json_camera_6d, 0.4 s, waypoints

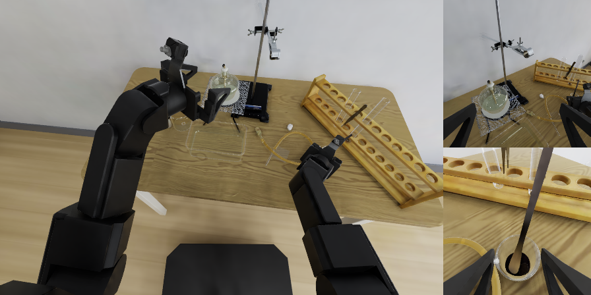R 362 22 685, 62 -29 73, 71 61 -36, 54. L -28 -146 434, 67 -51 55, 73 59 -34, 99. Base. Camera 631, 0 -51 -86
{"right": {"position": [0.362, 0.022, 0.685], "rotation": [0.340, -0.743, -0.577, 0.709, 0.605, -0.362], "gripper": 0.054}, "left": {"position": [-0.028, -0.146, 0.434], "rotation": [0.149, -0.630, -0.762, 0.731, 0.590, -0.344], "gripper": 0.099}, "base": [0.000, 0.000, 0.000]}

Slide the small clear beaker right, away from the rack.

{"right": {"position": [0.362, 0.022, 0.685], "rotation": [0.350, -0.738, -0.577, 0.707, 0.612, -0.354], "gripper": 0.024}, "left": {"position": [-0.028, -0.146, 0.435], "rotation": [0.153, -0.631, -0.760, 0.733, 0.588, -0.341], "gripper": 0.099}, "base": [0.000, 0.000, 0.000]}
